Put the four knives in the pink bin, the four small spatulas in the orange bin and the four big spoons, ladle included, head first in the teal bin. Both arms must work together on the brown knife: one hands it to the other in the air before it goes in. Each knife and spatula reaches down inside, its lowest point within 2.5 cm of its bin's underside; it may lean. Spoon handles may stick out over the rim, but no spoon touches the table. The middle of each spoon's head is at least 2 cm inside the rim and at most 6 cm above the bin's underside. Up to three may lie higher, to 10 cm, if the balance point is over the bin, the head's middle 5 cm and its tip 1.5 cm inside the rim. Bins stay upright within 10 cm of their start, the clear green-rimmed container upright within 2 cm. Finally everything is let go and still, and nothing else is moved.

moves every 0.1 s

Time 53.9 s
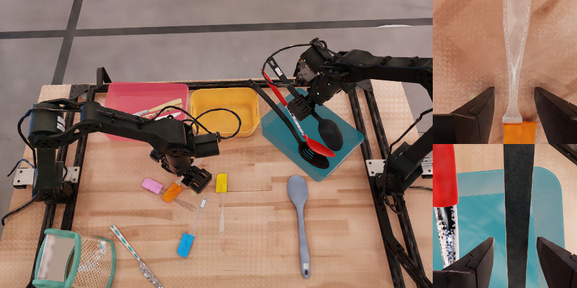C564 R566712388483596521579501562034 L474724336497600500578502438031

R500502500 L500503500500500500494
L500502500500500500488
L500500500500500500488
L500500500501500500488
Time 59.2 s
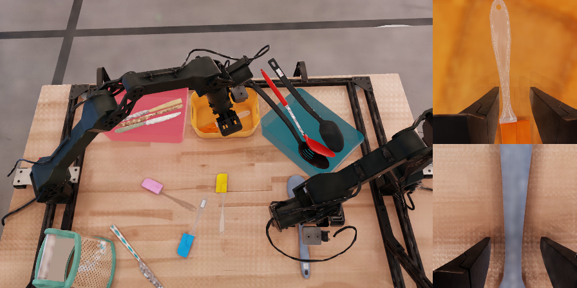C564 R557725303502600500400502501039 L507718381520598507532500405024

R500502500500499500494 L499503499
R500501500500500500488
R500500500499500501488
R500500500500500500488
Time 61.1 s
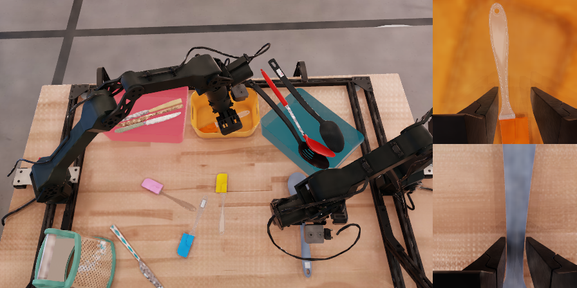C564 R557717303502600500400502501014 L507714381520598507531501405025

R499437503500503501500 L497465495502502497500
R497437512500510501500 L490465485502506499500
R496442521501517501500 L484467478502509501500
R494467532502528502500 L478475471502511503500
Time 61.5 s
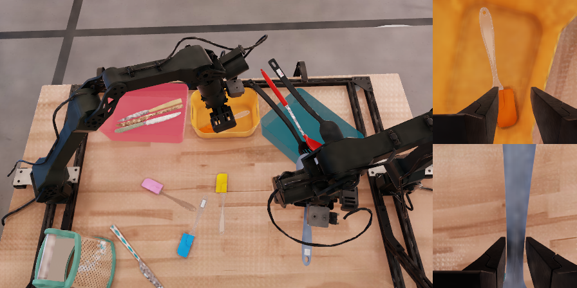C564 R555694309501600500402501518014 L502701374521597508523502403025

R494488539503534503500 L475482467503512504500
R495500544502537503500 L473489464502514505500
R496499543502537505500 L473494464502515506500
R500500543502536505500 L472498463501515506505
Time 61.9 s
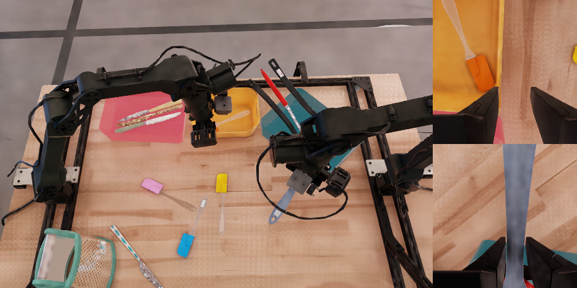C564 R553693325497600504423495564014 L492696360516599507504506400026

R501500541502536505500 L471499463501514506505
R502500542501537505500 L471500463500515506505
R503499543501537505500 L472500463500515506500
R505499543500537506500 L472501463500515506500
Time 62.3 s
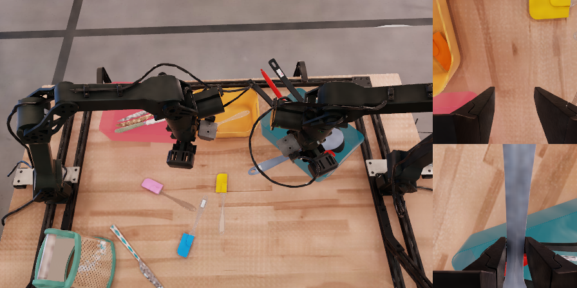C564 R553693342494599508465490593014 L481696345509600504482506402032

R506499543500536507500 L472501463500515505500
R507499542500536507500 L473503465499514505500
R508499542500536507500 L475505466499514505500
R509500542499536507500 L478508469499512504500
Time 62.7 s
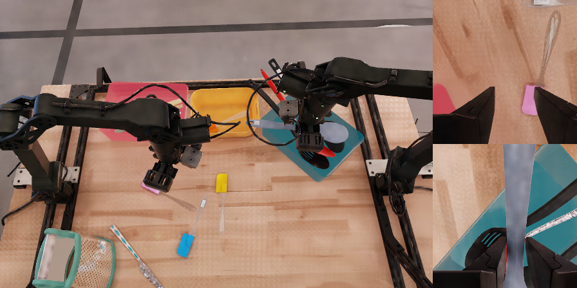C564 R555693359490599512515489598014 L470697332502600503464503407032

R509499543499537508500 L480509472499511504500
R508499541499536508500 L485511479499509503500
R508499540499535509500 L488513484499507502500
R507499535499529508500 L493513490499504501500
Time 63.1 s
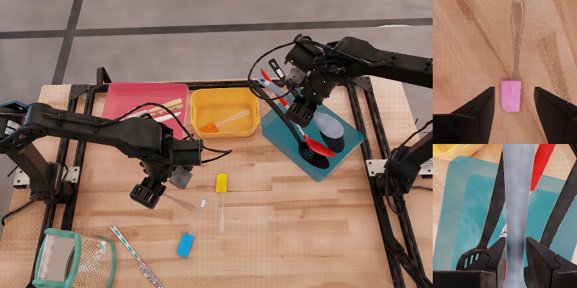C564 R558693376487598517561495579014 L464702324499600502453501412032

R506498530499525507500 L496512494
R503498522499519505500 L499506498
R503499517499514504500 L500503500
R501499509500507502500
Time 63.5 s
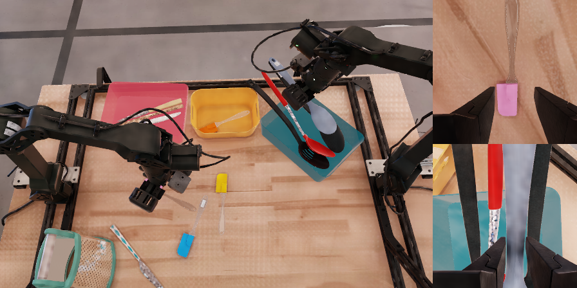C564 R559693384486597518579500561014 L464704323498600501452500412032

R500500503
hold
hold
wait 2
R501511501 L500513498
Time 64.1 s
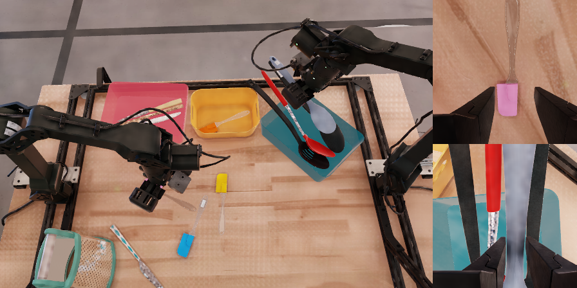C564 R559693385485597519579500561014 L464705323499600501452500412032

R502524501 L500528496500498500500
R502531501 L500535497
R500530500 L500534498500498500500
R500525500 L500529499
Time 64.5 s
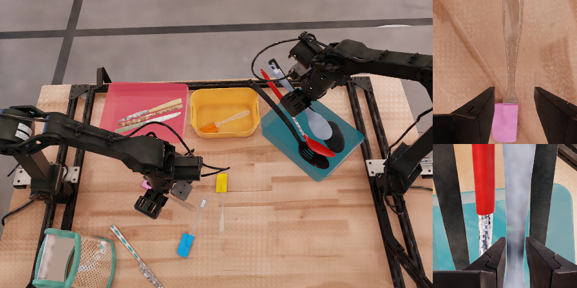C564 R560704385485597519579500561014 L464718322499600501454501411032

R500520500 L499524500
R500515500500500500514 L500516500
R501512500500500500512 L500511500
R500506499499499500508 L500506500500500500494
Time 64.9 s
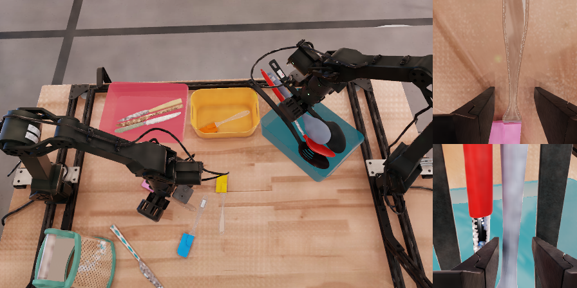C564 R560710385485597519579500561025 L463724322499600501454501411031

R500502499 L500503500500500500494
L500501499500500500488
L499501500500500501488
L500500501500500500488
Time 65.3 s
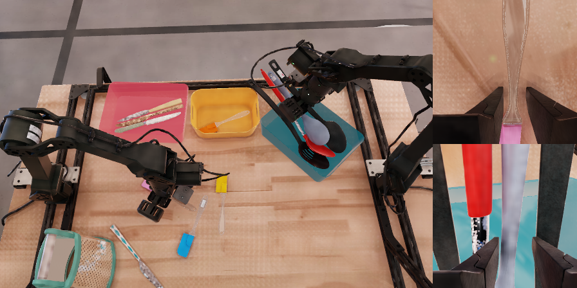C564 R560710385485597518579500561025 L463724322498600501454500411016

L500500500500500500490
L500500499500500500492
hold
hold
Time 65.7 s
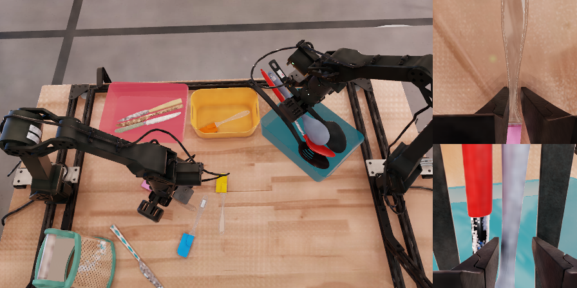C564 R560710385485597518579500561025 L463724322499600501454501411008

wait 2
R499486500 L500485501500500500495
R499473499 L500469501500500500495
R487468486499505501500 L493452506500499499495
R477469471496509500500 L487443511500499498504
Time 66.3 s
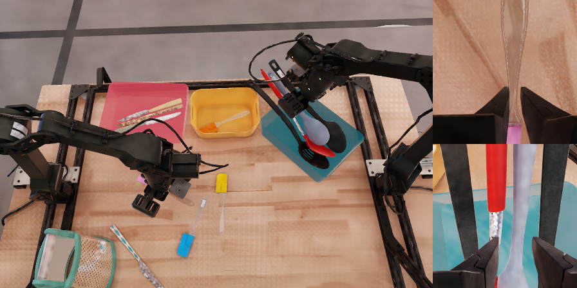C564 R556700382486597517581502559025 L462711323499600501456501410008

R464477461495512500500 L477446524500498496500
R461486456495513500500 L471453534500498494500
R459495454494512499500 L476468549500496491500
R459498454494514499500 L484478557499496490500
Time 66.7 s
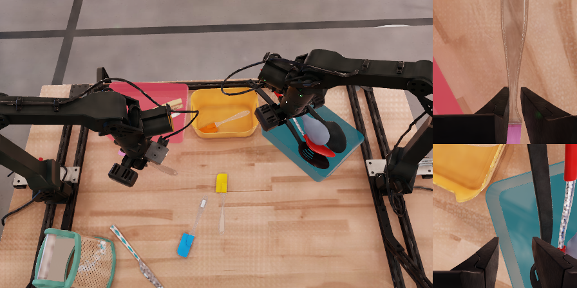C564 R541695364489599512590504543025 L453694339508600501460504409008

R459499454494514499505 L506489560499495490500
R459500453495513500505 L526495558499495490500
R459500453495513499505 L544498550499496491500
R459499454495514499500 L551499544499497492500
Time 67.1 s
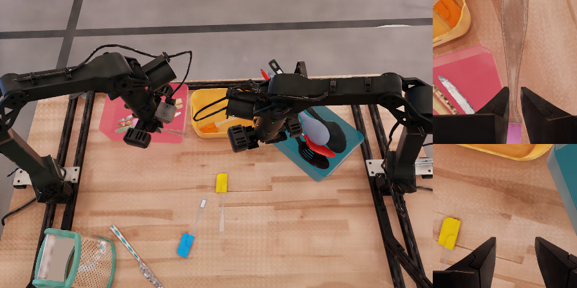C564 R525695346493599508597505525031 L464692361520598500467507406008

R459500453495514498500 L558498536500498493500
R460502454495514498500 L560497534499497493500
R461506456495513498500 L560497530499498494500
R464508459496512497500 L560498526499498495500
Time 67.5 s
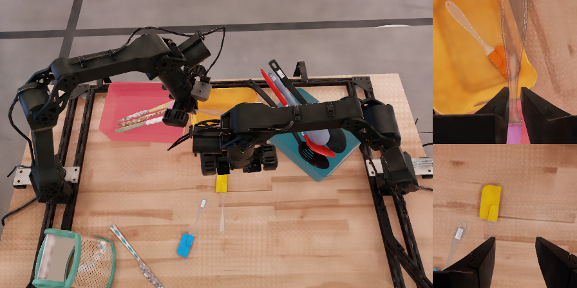C564 R509697327497600502600503506031 L488692374529596500470509405008

R471514467497510497500 L552498521500498496500
R477517474497508497500 L545498518500499497500
R487519485498505497500 L533499513499499498500
R494519491499502497500 L526499510
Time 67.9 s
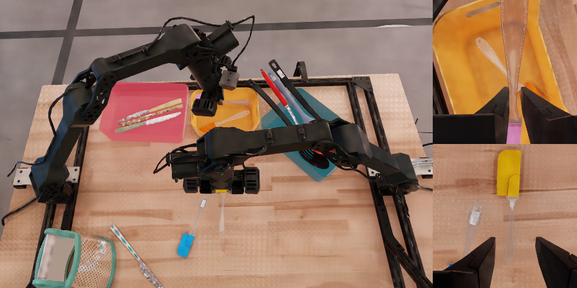C564 R501704318502600499600498496031 L504693381532595500472509404008

R498512497 L514499505
R499504500 L505499500
hold
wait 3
R501514500500501500500 L501516499499500502500
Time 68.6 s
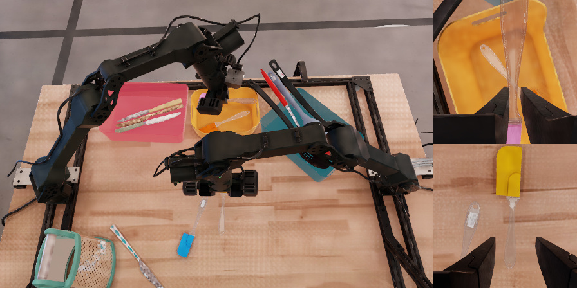C564 R501706318503600499600497496031 L506693382532595499472509404008

R502527501 L502531498499500503500
R502535501500502500500 L501541498498500504500
R501534501 L500541499498500505500
R501528501 L500535500498500504500
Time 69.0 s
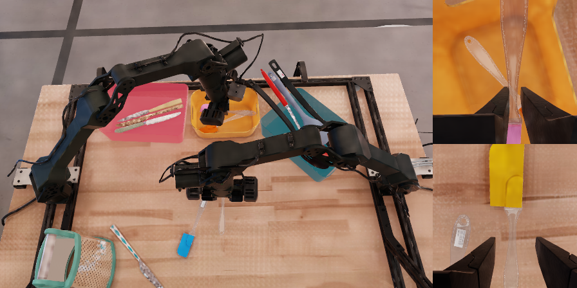C564 R502719318503600499600497494031 L506708381527596497472504404008

R501524501 L499530500498500504500
R501517500 L499520500499500502518
R500511500 L500514499499501502518
R500506500501500500494 L500507500499500501513
